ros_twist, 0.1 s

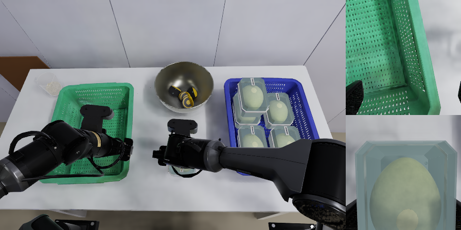R 219 4 81, 25 -3 -97, -9 -100 1, 82. L 222 201 171, 32 -5 -95, -17 -99 0, 99. Camera 1 5 728, 50 4 -87, 2 -100 -4

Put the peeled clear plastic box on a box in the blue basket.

right_twist: {linear: {x: 0.033, y: -0.127, z: 0.147}, angular: {x: 0.01, y: 0.00, z: 0.05}}
right_gripper: {position: 0.068}
left_twist: {linear: {x: 0.000, y: 0.000, z: 0.000}, angular: {x: 0.00, y: 0.00, z: 0.00}}
left_gripper: {position: 0.100}
